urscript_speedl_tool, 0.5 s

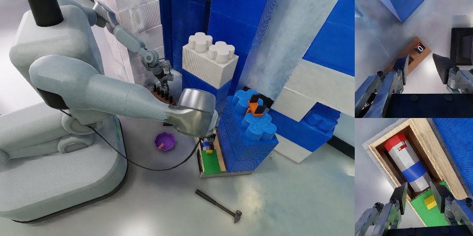R 172 906 532, 15 98 14, 91 -8 -41, 41. L -68 873 927, 30 95 2, 4 1 -100, 41. Camera 1022, 0 79 62, 100 0 0

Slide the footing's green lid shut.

speedl(in_tool([-0.030, 0.009, -0.018, -0.21, 0.19, 0.62]), a=5) # right
rq_move(153) # right
speedl(in_tool([0.000, 0.000, 0.000, 0.00, 0.00, 0.00]), a=5) # left
rq_move(155) # left
